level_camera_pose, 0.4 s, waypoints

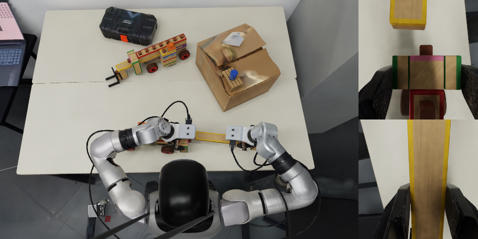R 209 919 226, -28 96 8, 12 -5 99, 31. L 7 917 231, 52 86 -4, -8 0 -100, 63. Camera 1034, -1 95 32, 100 1 0
R552730307472596508512495599031 L502729308552586496492500400063

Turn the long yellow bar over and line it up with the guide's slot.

R551735305475597505510497599000 L502729308551586496492500400023
